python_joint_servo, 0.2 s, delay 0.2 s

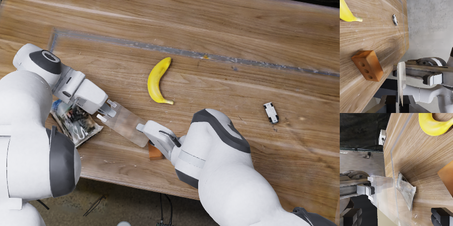R joints 27 18 5 -138 131 131 -26, 431 108 156, 31 87 -38, -13 -36 -93, 78. L joints 0 31 17 -116 -55 83 112, 471 219 166, -32 -88 -34, -12 -32 94, 3. Camera 155 -5 1285, 30 5 -95, 18 -98 0
right.servo_j([0.463, 0.306, 0.091, -2.401, 2.279, 2.291, -0.454])
right.gripper.move(0.078)
left.servo_j([0.000, 0.541, 0.305, -2.017, -0.959, 1.447, 1.949])
left.gripper.move(0.003)

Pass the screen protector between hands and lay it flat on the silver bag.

right.servo_j([0.469, 0.240, 0.074, -2.429, 2.143, 2.386, -0.380])
left.servo_j([0.018, 0.547, 0.327, -1.933, -0.827, 1.445, 1.975])
left.gripper.move(0.000)
